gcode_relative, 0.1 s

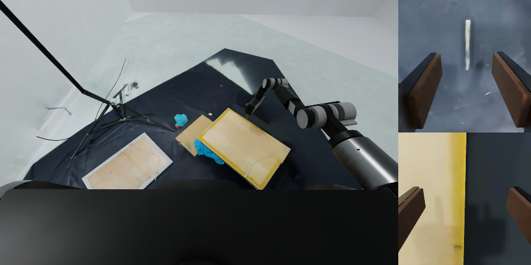R 760 -374 150, 1 0 -100, 74 -67 0, 58. L 98 737 52, -1 0 -100, 30 -95 0, 35. Base. Camera 136 1 955, 51 0 -86, 0 -100 0

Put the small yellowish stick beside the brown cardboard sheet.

T1 G91 G1 X0.3 Y1.0 Z2.8 A0.0 B0.3 C0.2 S57.9
T2 G91 G1 X-0.6 Y-0.4 Z1.6 A-0.1 B0.1 C0.0 S34.5
